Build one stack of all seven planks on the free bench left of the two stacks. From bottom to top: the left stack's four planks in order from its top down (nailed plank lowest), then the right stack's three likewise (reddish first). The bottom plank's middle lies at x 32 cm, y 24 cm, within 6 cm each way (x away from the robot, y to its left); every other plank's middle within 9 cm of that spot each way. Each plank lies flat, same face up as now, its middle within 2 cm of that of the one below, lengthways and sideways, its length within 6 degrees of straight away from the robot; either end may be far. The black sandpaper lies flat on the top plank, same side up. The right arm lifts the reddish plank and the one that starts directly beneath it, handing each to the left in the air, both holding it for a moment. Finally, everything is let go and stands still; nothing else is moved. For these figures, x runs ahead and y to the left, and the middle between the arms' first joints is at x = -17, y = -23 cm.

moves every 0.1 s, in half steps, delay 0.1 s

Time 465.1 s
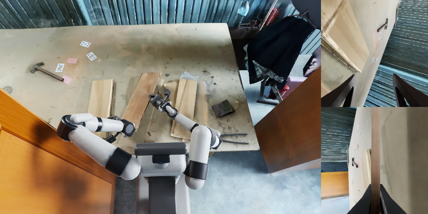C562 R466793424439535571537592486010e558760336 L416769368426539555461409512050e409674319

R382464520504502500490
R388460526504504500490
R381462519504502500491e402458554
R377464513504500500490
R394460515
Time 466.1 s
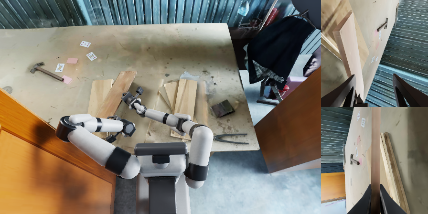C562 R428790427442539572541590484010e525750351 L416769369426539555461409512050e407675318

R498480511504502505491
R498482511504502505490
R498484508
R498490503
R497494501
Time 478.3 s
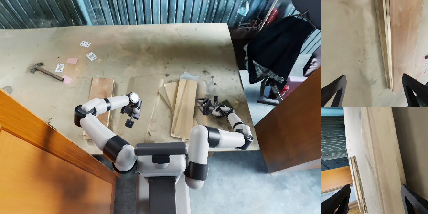C562 R555809418430538560529593475069e590733326 L441787392449585513416447511073e414693341

L631522541499498462484
L632534539503502463489
L635542543508506463480
L631544545511508465486
L632548543511510465479
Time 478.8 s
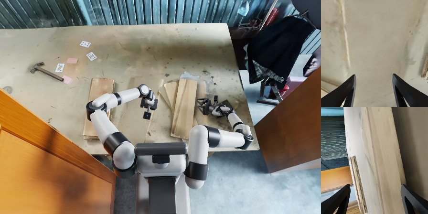C562 R555809418430538560529593475069e590733326 L473794404478596519404476512041e423702350

L635548545511510465487
L635546545511508465480e559558529
L637544542512508463487e564558525
L616544534511508469487
L595548527507508476495
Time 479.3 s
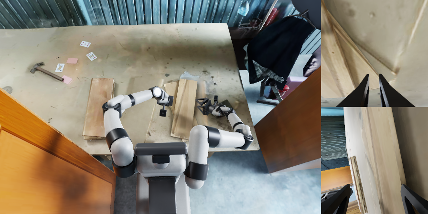C562 R555809418430538560529593475069e590733326 L505804417508595531402503518010e436716357

L556556511504504486500
L528558500501502494500
L512550495
L504542498
L506522497
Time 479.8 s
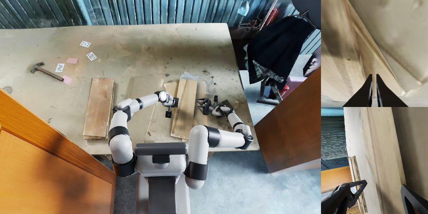C562 R555809418430538560529592475069e590733326 L511816419514593533402507520005e444725358

L507510495
L506504497
L502504497
L501504498
L502504497
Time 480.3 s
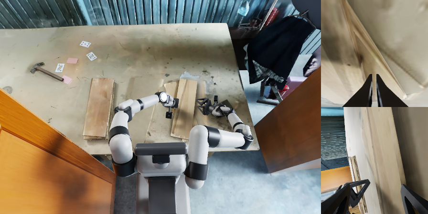C562 R555809418430538560529592475069e590733326 L512817419514593532402508520005e445727358

hold
hold
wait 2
R493514500 L503506499
R486528501501500503500 L505510499
R484534500 L511516497
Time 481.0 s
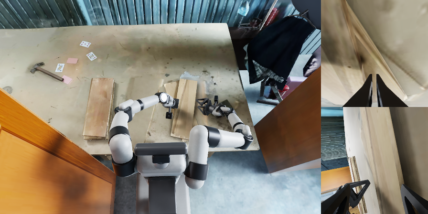C562 R556812418431539560529592474069e590734326 L512819419514593532402508520005e446727358

R484528500 L514520496
R492514502 L519518495
R498506503 L524512495
R496502502 L531504495
R495500501 L535500495
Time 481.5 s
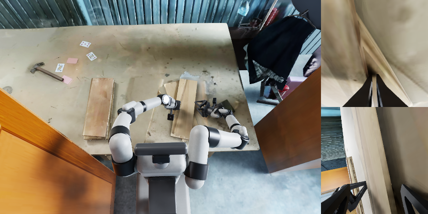C562 R555816418430539560529592474069e588738327 L516823418514594532402508521005e450730357

R495498501 L540498495
R495498501e501512491 L544498491
R495498501e501514491 L545496489
R491502495 L544498488
R489498498 L542498487
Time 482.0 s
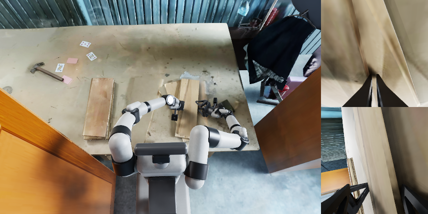C562 R555817418430538561528592474070e588740327 L522823418512593533402506520006e454731357

R494494503 L543498485
R500500500500500500500 L500500500500500500500
R500500500 L500500500
L498506499
R505500503
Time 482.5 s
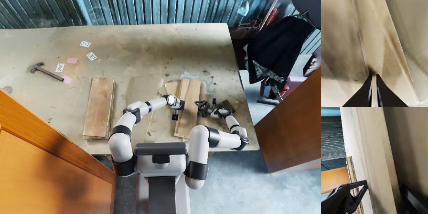C562 R554817417430538560528592474070e587740326 L522823418512593534402505520006e455731357

R505500503
R505500503
R505500503
R504496500504500500495
R505492499508500502495
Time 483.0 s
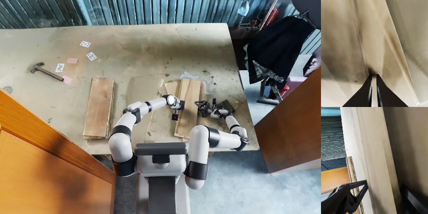C562 R554817417430538560528592474068e588740326 L522823418512593534402505520006e455731357

R506488497513500505487
R502484497517500507490
R502484497518500508486
R502482497518498508491
R501484498517498507489
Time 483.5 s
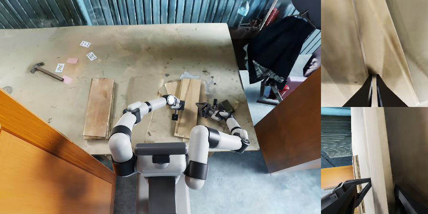C562 R555815416428527564523596486046e589741324 L522823418512593534402505520006e455731357

R498486499513498505494
R494492503507500504500
R489496507
R482498511
R480500514
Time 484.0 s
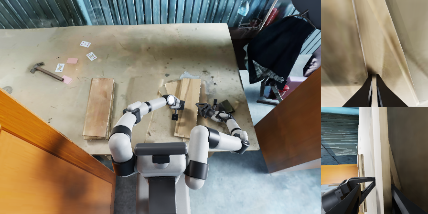C562 R553814416426521564520598491040e588742323 L522823418512593534402505520006e455731357

R484500512
R490500510
R498498508
R500498507
R501496505
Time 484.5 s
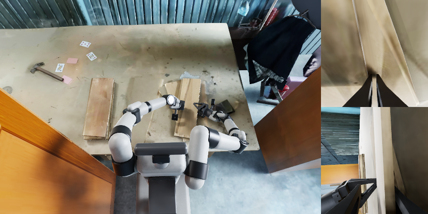C562 R551814417426521564519598491040e587744324 L522823418512593534402505520005e455731357

R503496506
R503496506
R503496506
R503496506
R502498504
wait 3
R500500500503500499493 L501500498500500500495
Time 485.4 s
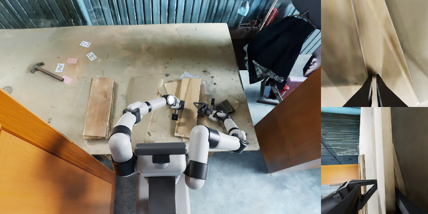C562 R551814418426520564520598492040e587744324 L522823418512593534402505520005e455731358

R502502501503500499493 L501500498500500500495
R504508498503500499486 L496486500
R501508498503500499490 L485474503
R503506499504500500485 L454442496494498510510
R504508498504500500490 L425418489490498522510
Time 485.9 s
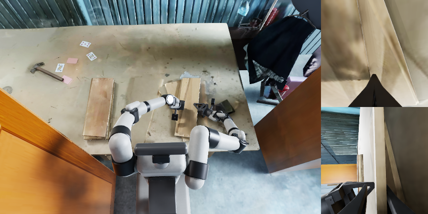C562 R551815418426521564522597494018e587744324 L519818416511595531402505519000e450726358

R504504498502500501489 L407396486488500530522
R504500498502500501495 L395392481486498533514
R502500497502500501490 L390388478485498535521
R502498497502500501490 L391390477485498535515
R504484498500502500490 L395402474490500533517
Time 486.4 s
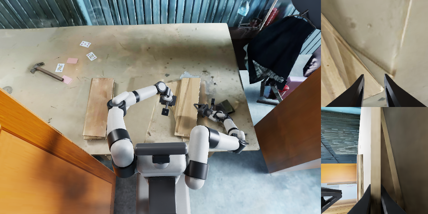C562 R551815418426520565522597495010e587743324 L495792409484597515404481519034e438708357

R502466497501502498491 L399414472494502534511
R497444498502500497491 L400434466498504531511
R499434502503502495491 L404444466504504530506
R463442504 L406462460508506530505
R430450506502502497491 L407470461512506528500e475432456
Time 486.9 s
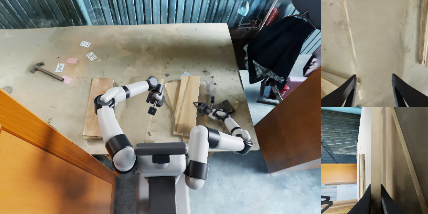C562 R548805418428523565526596494010e591738322 L471777399459590515413456523048e429690350

R399462504501502498491 L407478461516508528500e477434452
R379466502500502500491 L409476466521510528500
R379470506500504500491 L414480465519510527500
R374464511502504501491 L409484462518508529500
R371462511 L409484462519508527500e482458451
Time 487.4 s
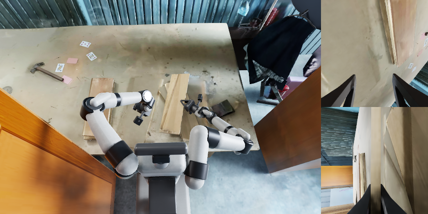C562 R521800419432528567530595492010e589740322 L448775387441575530429434523049e422679339

R370464509503502499491e460556518 L410484460519510527500e488456449
R371466507e451560520 L415480463519512527500
R371466504502502504491 L418480462520510525500
R374474502501502503491 L414482460519510527500
R373470503502502501491 L413484459519510527500
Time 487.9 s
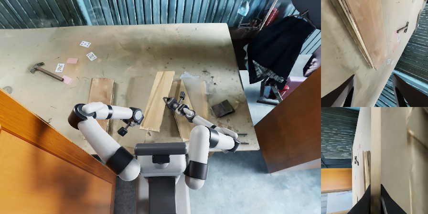C562 R490796420434531569533594489010e577751329 L426773375429553546449416518049e417673328

R378468511504502500491 L428486468516508521500
R384470514503504499491e427508555 L442486473513506517500
R386474510e425496558 L470486492510504510500e473510475
R386472510503502499491 L491492499e475514483
R390472515 L501498503
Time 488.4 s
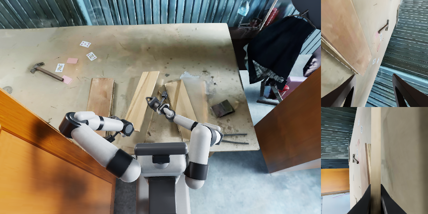C562 R463794422437533570536593488010e559755339 L414770370425539554460409512049e411672320

R385474508502502501491
R382476504502502501491e407478546 L501496503
R384476505503502499491e402466545 L501496503e486510492
R386468510504502500491 Le482514492
R386464513503504502491
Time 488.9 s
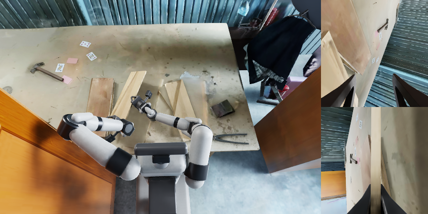C562 R440794423441537572539591485010e538754348 L414770370426539554461409512049e409674320

R398472501
R413476499502500504491e420460514
R451484497e455468511
R480484502
R496482507
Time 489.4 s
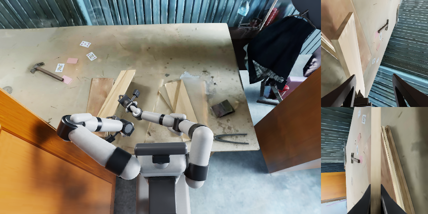C562 R422791424442538572540590485010e520748351 L414771369425539554461409512049e408675319

R495486504
R495488504
R495488504
R496490502
R496492500
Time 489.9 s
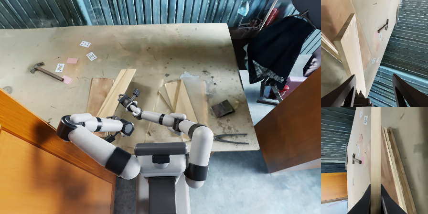C562 R422791424442537573539591485010e520748351 L414770369426539554461409512049e408675319

R496492500
R496494500
R498496499
hold
hold
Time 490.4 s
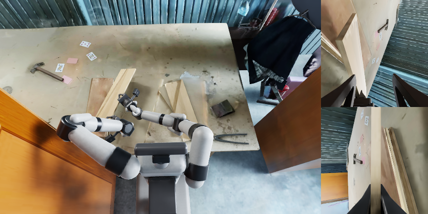C562 R421790424442536573538591486010e520748351 L414770369426539554461409512049e408675319

hold
hold
L502514501
L501530503
L501548505497500498500
L498554511
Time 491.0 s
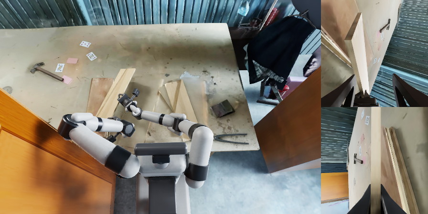C562 R421789424442536573538591486010e520748352 L415775369426540554460409513049e408679322

Re499486506 L497550512
Re498484508 L494544515e491542525
L482530520e486532508
R502504504 L468524516
R502504501 L462520515
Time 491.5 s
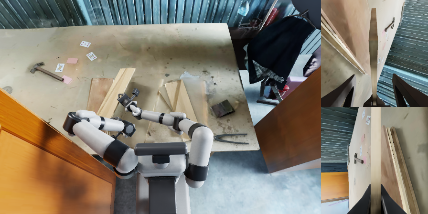C562 R421789424442535573538591487010e520746352 L414784374427541555460409513049e407686328

L466520520
L469518517
L472514516e487518495
L482510511497500501480e484516491
L486508501497498501480
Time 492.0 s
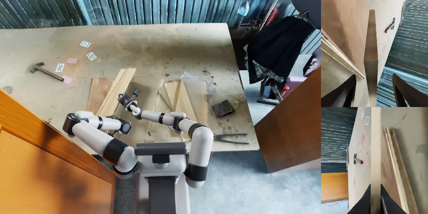C562 R422789425442536573538591486010e520746352 L407787379427540555460409513040e406688328

L490506497498498499472
L495502501500498500484
L493502500500498500481
L494502503500498500490
L494502503500498500491
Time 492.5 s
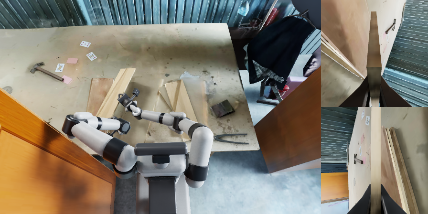C562 R421789425442535573538591486010e520746352 L407788378426541554460409514010e404690327

L494500503500498500491e492506493
L493500500500498500491e492506493
R498500496 L494500499
R498500496 L495500497
L497500498
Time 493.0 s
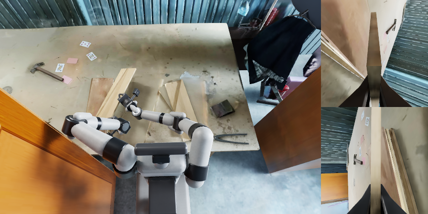C562 R422790425442536574539591486010e520746352 L407789378426541554460410515010e404690327

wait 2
R500500500500500500514
hold
R501500498500500500516
R506506501499502497506 L505498503
R514504499499502497516 L505498503
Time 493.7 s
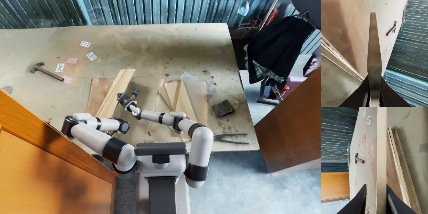C562 R420788424441534573537592487026e521746353 L405789377426542552460410515010e404691327

R521502496499502497514 L505498503
R536490489498500499512 L505498503
R556488486499500497505 L505498503
R570490490500502496507 L498500499502496501491
R577494491498502496505 L491502495502490504491e495514501
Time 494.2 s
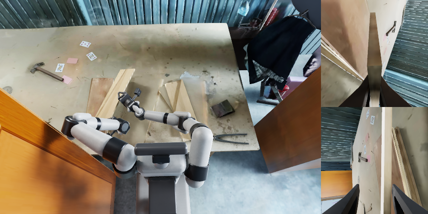C562 R427782421440532573536593489046e531746352 L405789377425541552460409514010e403691327

R600516495495500497500 L484506491504482505491e494520506
R624540502495498497500 L475508491504478505491
R644560506494498499500 L470508488503474506491
R647558508495498501500 L474508490505476507491
R644554502495496501500 L479508493506478506491
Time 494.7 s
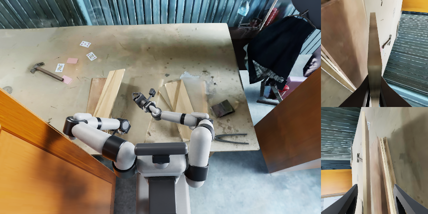C562 R454786421436532570534593488048e555744348 L401791374415537538462408505010e404695329

R643558497493496500500 L478510490504478505491e518504522
R646552494492496498500 L478512490504478505491e527498529
R648548488492494498500e588486440 L481508496505482507491
R649542482492494498507e583484435 L488512505504486505491
R651548474491494495507 L489518503502490504491
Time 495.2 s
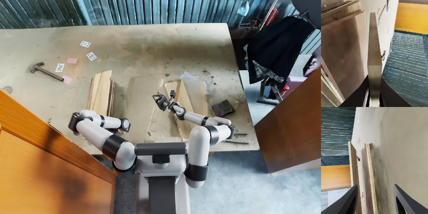C562 R484793420432533565533594487050e576739338 L397795371409534525465407498010e407697334

R648552463489492491507 L491526499501494503491
R651540469491494492505 L494526499
R657534475491496492507e548462452 L497514501e516504516
R660536474489496491505e539468456 L498502503e517494514
R655542467491494492506 L497494505
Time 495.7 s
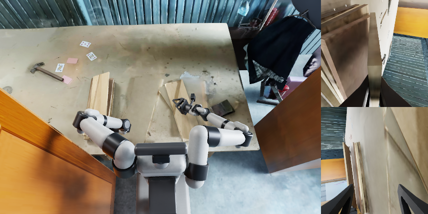C562 R522799414427539557537592485062e590729327 L396801370408533522466406498010e409701337

R652550456489492491505 L495492509
R636544468488496493505 L493494505
R619536478489498496500 L494496503
R565538484488502500500 L496496502
R524542486485508503500
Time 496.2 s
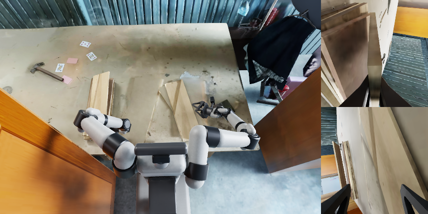C562 R553808408428546551541589478068e593725323 L396800372408532522466406496010e410700338

R495528488488504505500
R496516491494502503500
R510512494
R511512493
R510510494
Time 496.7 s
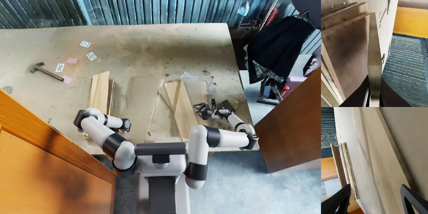C562 R551810407426545550538589475068e593727324 L396800372408532522466406496010e410700338

R508510493
R507508495
R505506496
R504504498
hold
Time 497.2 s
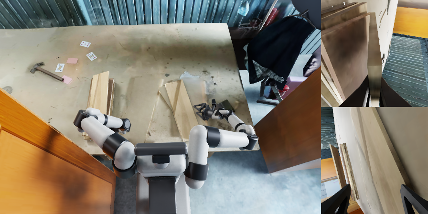C562 R552811406427546550538589474068e593727324 L395800372408532522466406496010e410700338

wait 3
L498504496499500502491
L495508493498500503491
L497516494
L501524494496500500491
L504518498496502500514
L505510499
L505506499
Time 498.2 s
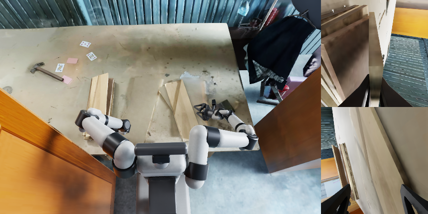C562 R552811406427546550538589473068e593727324 L394802371407530521469405496016e411702339

L506508497497502498492
L506508497498502496490
L505508496498502496494
L505508496
L505506499
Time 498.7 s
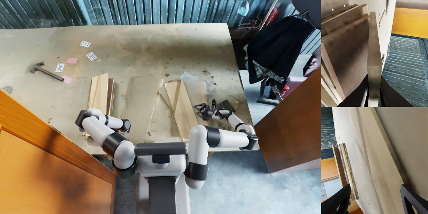C562 R552811406427546550538589473068e593727324 L394802371407530521468405497013e411703339

L503504499
L503502499498500499518
L504502500500500500518
L502504504494506490522
L500504504489514482513
